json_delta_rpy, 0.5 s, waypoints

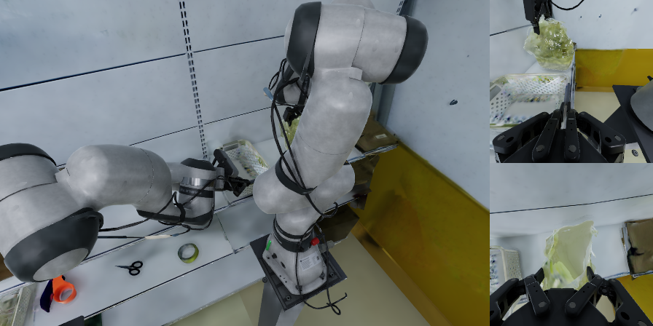R 396 -664 173, 22 -11 -97, -18 -98 7, 89. L 260 -352 90, 5 -81 -59, -100 -6 -1, 10. Camera -307 -83 874, 62 -29 -73, -42 -91 0

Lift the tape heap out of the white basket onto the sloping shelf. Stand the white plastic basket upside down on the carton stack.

{"right": {"position": {"x": -2.5, "y": 1.6, "z": 18.7}, "rotation": {"roll": 0.0, "pitch": 0.0, "yaw": -0.1}}, "left": {"position": {"x": -7.7, "y": 6.3, "z": 31.7}, "rotation": {"roll": 0.0, "pitch": 0.2, "yaw": -0.2}, "grip": 0.00}}
